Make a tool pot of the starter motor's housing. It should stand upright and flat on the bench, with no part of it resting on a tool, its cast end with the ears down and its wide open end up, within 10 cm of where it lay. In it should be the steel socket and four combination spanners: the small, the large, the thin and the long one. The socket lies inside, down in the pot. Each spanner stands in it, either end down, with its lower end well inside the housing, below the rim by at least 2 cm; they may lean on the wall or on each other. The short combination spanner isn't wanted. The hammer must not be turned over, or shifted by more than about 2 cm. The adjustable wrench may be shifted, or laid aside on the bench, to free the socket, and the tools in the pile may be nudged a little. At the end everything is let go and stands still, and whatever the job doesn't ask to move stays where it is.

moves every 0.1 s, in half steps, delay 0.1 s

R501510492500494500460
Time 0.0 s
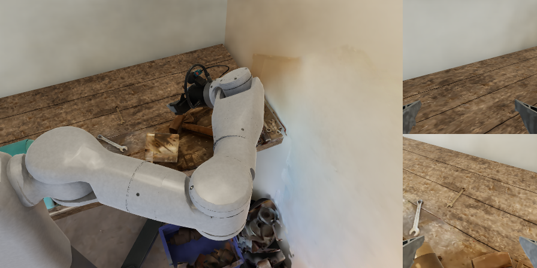C552 R480658411433556548560503580082e509612305 L254655321513526596599501486083e315635227

R504520482499486497460
R508546465497472495466
R511564449498462493484
R516586434496452492494
R517596425497444491500
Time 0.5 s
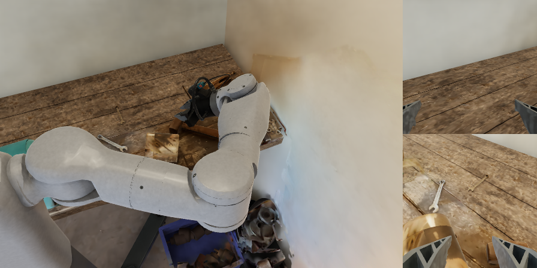C552 R482670399424559527534501594034e509612311 L254655321513526596599501486083e315635227

R515594429499450491500
R511584436500456494500e504488550
R511568449499470496500e503480541
R509558454496480494500
R506536468497488497500
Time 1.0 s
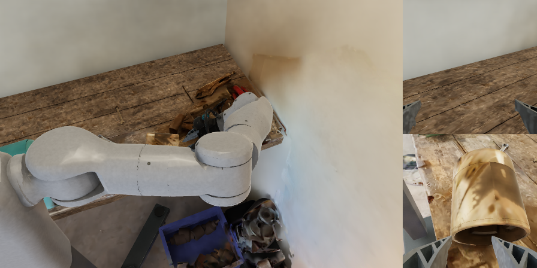C552 R485689385423564501500499600034e511612320 L254655321513526596599501486083e315635227

R504520482498494499500
R503510492e501488511
R501504496e499486508
R501502496
hold
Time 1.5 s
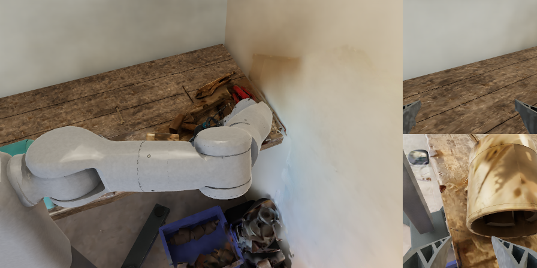C552 R486693381423564497496500600034e511610323 L254655321513526596599501486083e315635227

hold
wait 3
R496504501500500500494
R491510501500502500494
R480520496
R475526494
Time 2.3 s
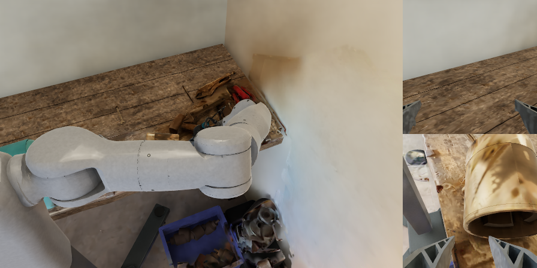C552 R485694382423564499498499600029e511610323 L254655321513526596599501486083e315635227

R470528494e499490515
R470528494498500499500e499490515
R474524489
R478520490
R485514495
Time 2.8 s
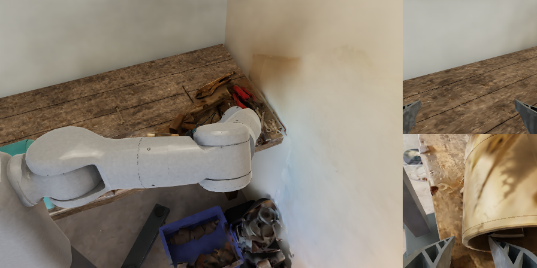C552 R477700382423564499498499600029e510609325 L254655321513526596599501486083e315635227

R491510497
R495506496
R497504495
R499502496
hold
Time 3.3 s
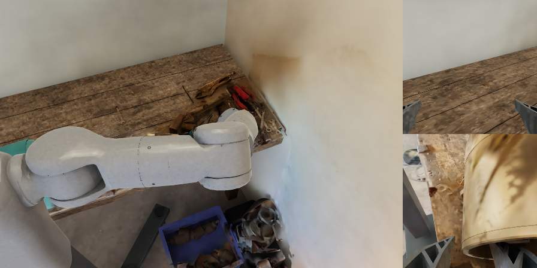C552 R476701381423564499498500600029e510609326 L254655321513526596599501486083e315635227

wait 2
R501502498500500500471
R501500498500500500471
R501500498500500500485
R499500502500500500492
R499500502500500500492
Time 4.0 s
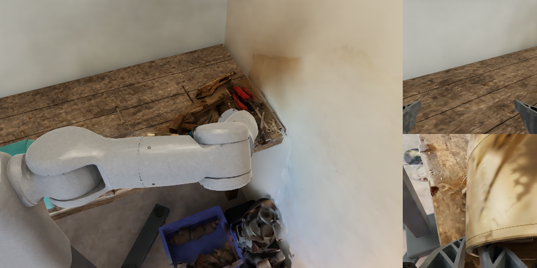C552 R476702381424564499498500600008e510609325 L254655321513526596599501486083e315635227

R499500502500500500492
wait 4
R497496501499502496492
R497490501501502492492
R493480502501504484492
R491472503501506477492
R485466506501510471493
R481462506501514465493
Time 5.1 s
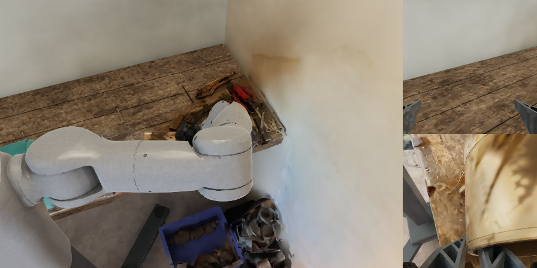C552 R475698382435576500502501600007e510606319 L254655321513526596599501486083e315635227

R479462506499518464493
R480464508499520464493
R478468509499520464494
R475472511497520465494
R475476511494522466494
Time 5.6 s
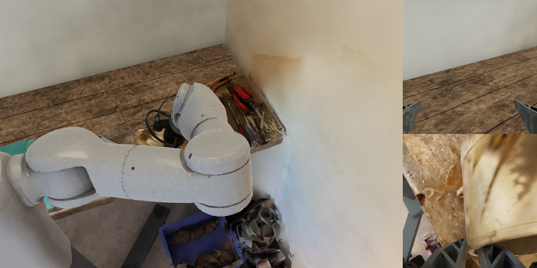C552 R470691383465594506522502598007e508599312 L254655321513526596599501486083e315635227

R475478513494522466494
R473482512492522468494
R471484511489524469494
R471486511487522470494
R470488513486520472494
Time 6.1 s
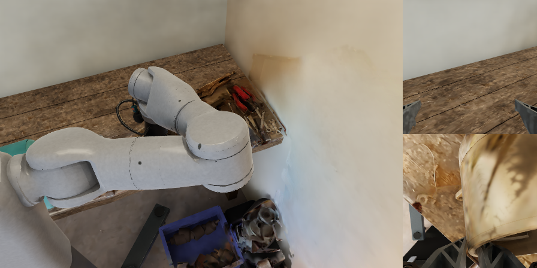C552 R463686386497600502547500588006e506594325 L254655321513526596599501486083e315635227

R482498502479524463494e394332656
R486502497471530454494e344326680
R485504501469528454494e330356679
R478506503469522454494e320390671
R478510503474514464494e342428637
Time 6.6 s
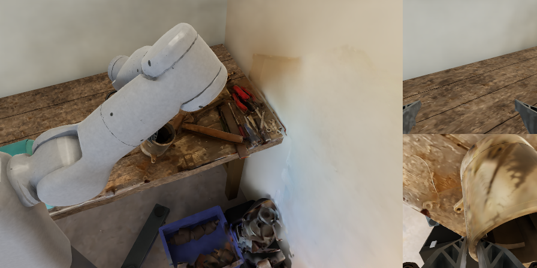C552 R460683386515598485565502576006e490572347 L254655321513526596599501486083e315635227

R487510502483506475494e381460591
R506506502492500485495
R512500502498498493495
R506498506
R504498508
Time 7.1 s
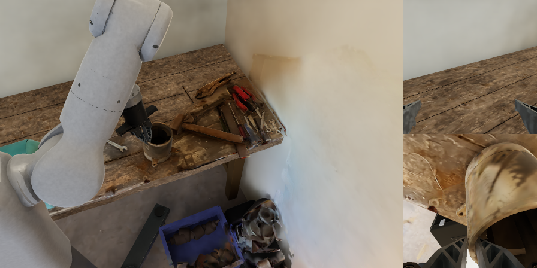C552 R458685386525594476567502575005e472564361 L254655321513526596599501486083e315635227

R504498508
R503498505
R501498504
hold
hold
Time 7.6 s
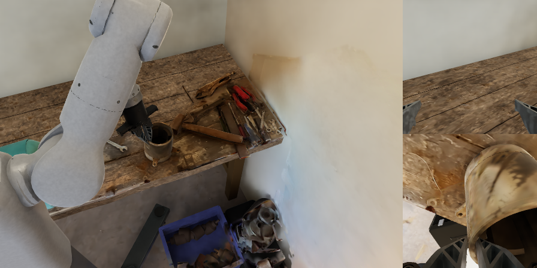C552 R459685387525594477567501575006e470563362 L254655321513526596599501486083e315635227

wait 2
R496498505
R491498508
R480498516e443482519
R470498521e423480527
R470498532
R468502533
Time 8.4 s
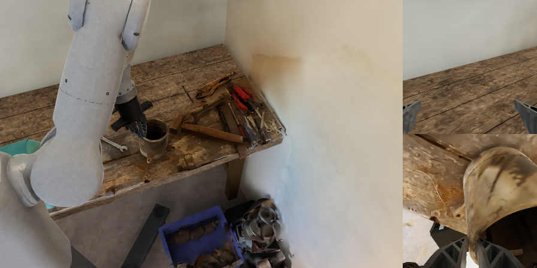C552 R453684391524594477567501575006e462561365 L254655321513526596599501486083e315635227

R466504526e430496525
R471506522e420492519
R491506514
R500512506
R501512498e456498506
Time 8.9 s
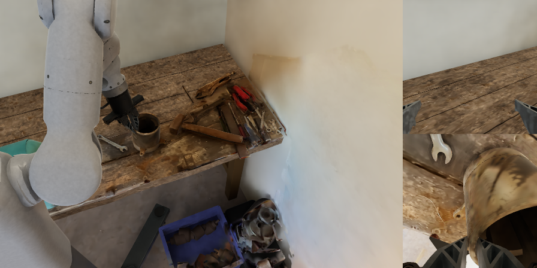C552 R446685397525594478566500575006e449561370 L254655321513526596599501486083e315635227

R503512497e448496504
R511506498
R509502497
R503502497
hold
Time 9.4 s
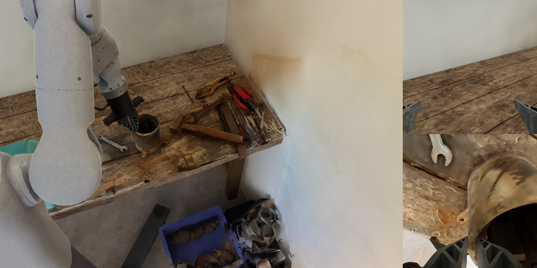C552 R446686397525594477566500575005e443561370 L254655321513526596599501486083e315635227

hold
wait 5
R501500498500500500536
R501500498500500500536
R496494501500500500525e470494494
R493486502500500500507e461490489
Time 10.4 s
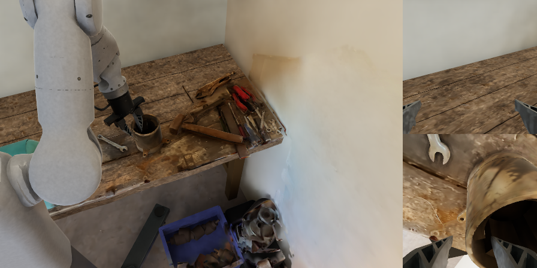C552 R446686397525594477567501574038e442560370 L254655321513526596599501486083e315635227

R502472511501504498500
R504462520503510499500
R527460539507522498500e483492488
R544460551507534498500e482498498
R577478566511540498500
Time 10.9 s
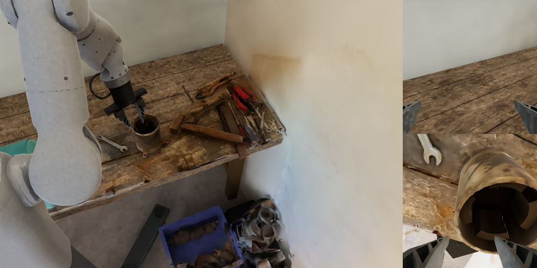C552 R450678402523594475575499566039e438559368 L254655321513526596599501486083e315635227

R594498572516542501500
R605518569521538505500e539532534
R607530572523530506500e541536535
R610536569524516504500
R610542569528506505500
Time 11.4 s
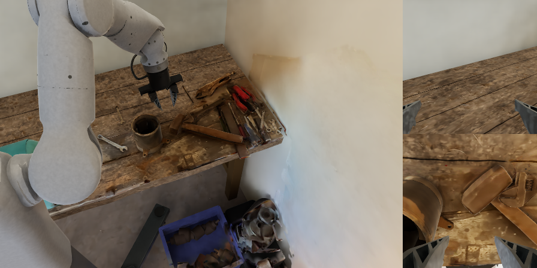C552 R477680423514599490592491538039e448566374 L254655321513526596599501486083e315635227

R608542568527490507500
R606542567527474509500
R591540556522468510500
R581536546518468510500
R557526532512476508500
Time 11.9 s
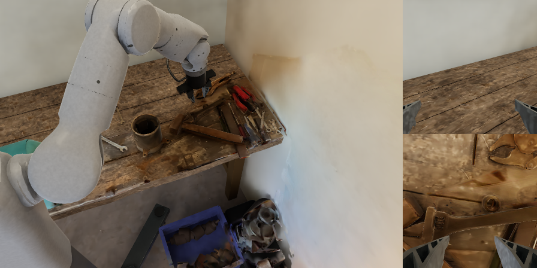C552 R501689441505599516581486557039e465576378 L254655321513526596599501486083e315635227

R540520518509486505500
R516512508505494504500
R504506499
hold
hold
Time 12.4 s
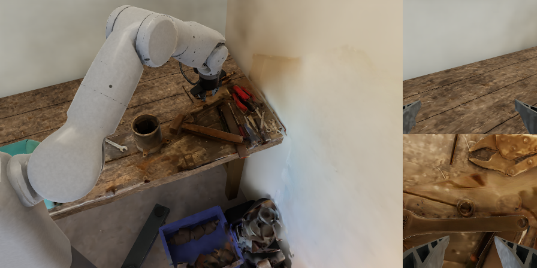C552 R506691443502598520578486561039e471583379 L254655321513526596599501486083e315635227

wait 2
R491510508
R485520514
R480540523
R476554528
R485560518
R499560508
